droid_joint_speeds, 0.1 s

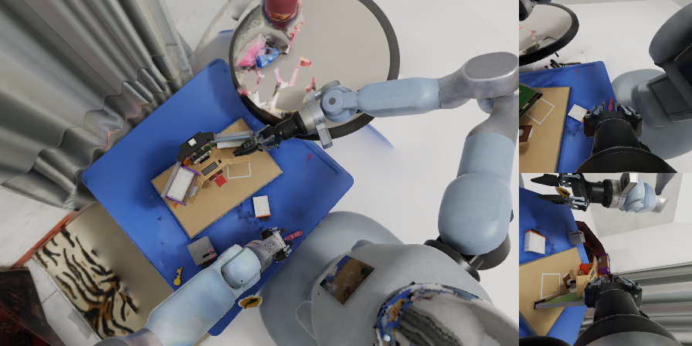R joints -12 27 -57 94 -32 28 26, 458 -71 232, 38 91 -15, 22 7 97, 19. L joints -31 -54 107 -121 -54 21 7, 206 -11 102, -15 -49 -86, -97 25 3, 32. Camera 267 52 1304, 10 -11 -99, -73 -69 0

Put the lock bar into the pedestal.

[0.00, 0.00, 0.00, 0.00, 0.00, 0.00, 0.00, 0.81, -0.02, -0.16, 0.23, 0.22, 0.56, -0.37, 0.28, 0.69]
